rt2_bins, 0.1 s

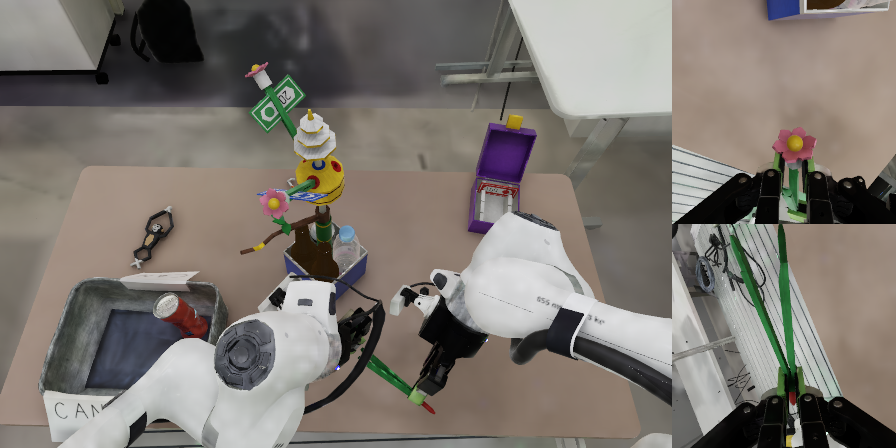R 194 -148 125, -51 42 -75, 68 -33 -65, 10. L 272 -43 160, 31 -37 -88, 55 -69 48, 19. Camera 28 -5 952, 51 -2 -86, -2 -100 0

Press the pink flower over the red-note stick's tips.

0 127 128 128 128 128 129 254 129 129 129 128 128 128 254
